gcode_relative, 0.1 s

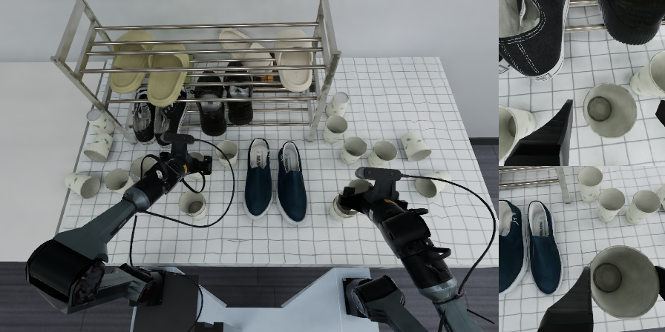R 230 -262 214, 59 -3 -81, -5 -100 0, 72. L 351 201 115, 59 -4 -81, -7 -100 0, 98. Camera 1 -4 869, 41 3 -91, 4 -100 -2

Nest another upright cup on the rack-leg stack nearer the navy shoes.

T1 G91 G1 X0.3 Y0.2 Z-1.6 A0.0 B0.0 C0.0 S70.5
T2 G91 G1 X0.0 Y0.0 Z0.0 A0.0 B0.0 C0.0 S99.1
